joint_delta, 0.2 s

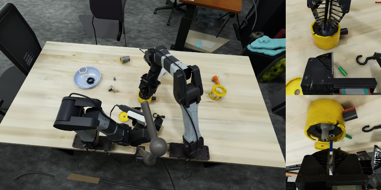R joints 30 125 106 -86 -26 56, 269 4 84, -42 26 -87, -49 -87 -2, 6. L joints -88 90 21 25 -61 -41, 177 -28 67, 89 -31 -34, -33 -94 1, 93. Camera -170 -8 846, 50 3 -87, 9 -100 2

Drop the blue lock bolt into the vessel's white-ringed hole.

R500513501502504501494 L500500500500501500501
